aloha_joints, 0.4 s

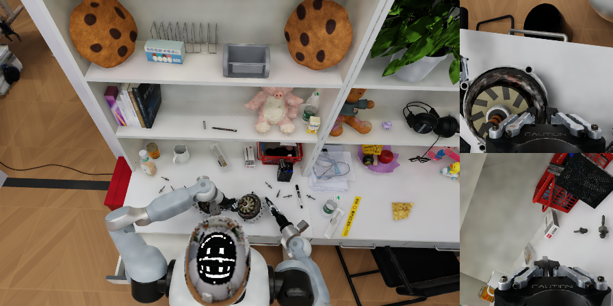R joints -90 58 25 102 82 -11 -13, 470 -196 78, 87 46 -19, 9 -51 -86, 9. L joints 19 -54 40 -101 32 -19 57, 411 -51 54, 8 -53 -84, -20 82 -53, 16. Camera -143 -26 1368, 57 2 -82, 5 -100 1
[0.337, -0.947, 0.702, -1.760, 0.567, -0.329, 0.994, 0.15, -1.579, 1.021, 0.440, 1.779, 1.427, -0.190, -0.229, 0.08]

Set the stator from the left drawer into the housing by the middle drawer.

[0.335, -0.929, 0.696, -1.775, 0.557, -0.333, 0.997, 0.29, -1.581, 1.022, 0.439, 1.781, 1.425, -0.188, -0.228, 0.30]
